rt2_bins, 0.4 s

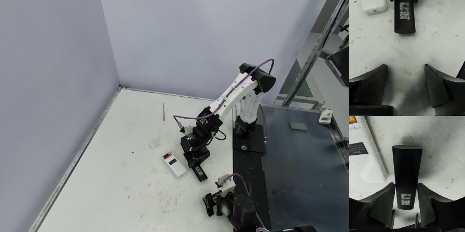R 225 -86 34, 23 -4 -97, -78 -61 -16, 40. L 134 41 19, 53 -74 -41, -81 -58 -1, 72. Camera 234 381 826, 12 -67 -73, -98 -19 1

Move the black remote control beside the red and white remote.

0 127 128 128 128 128 128 192 128 128 128 128 128 128 50
